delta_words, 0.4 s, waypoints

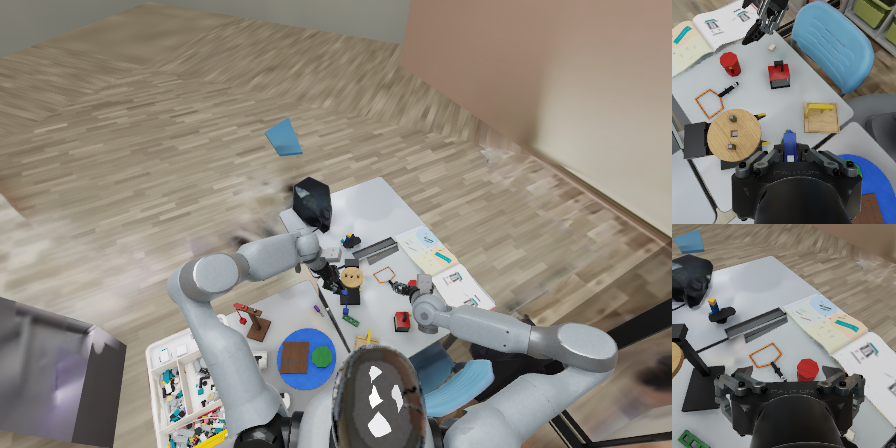R 295 1054 579, 6 71 70, 100 0 -8, 100. L 32 1030 530, 42 91 -7, -16 -1 -99, 18. Camera 1292, 1 77 64, 100 -1 0

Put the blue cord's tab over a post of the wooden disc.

R right 0 open 1 L right 69 up 3 away 27 ccw 1 close 18
